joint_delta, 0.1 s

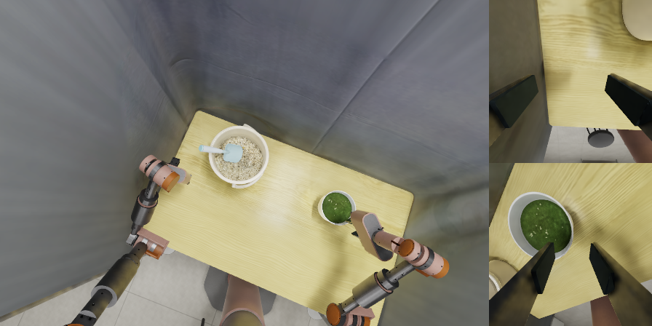R joints 138 -108 -76 -87 -22 125 35, 495 -239 180, 10 9 -99, -71 -69 -13, 41. L joints -115 -84 102 -111 -12 132 -19, 453 428 151, 2 1 -100, 3 -100 -1, 78. Camera 420 141 1117, 17 6 -98, 34 -94 0

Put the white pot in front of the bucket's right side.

R488522476520546492526498
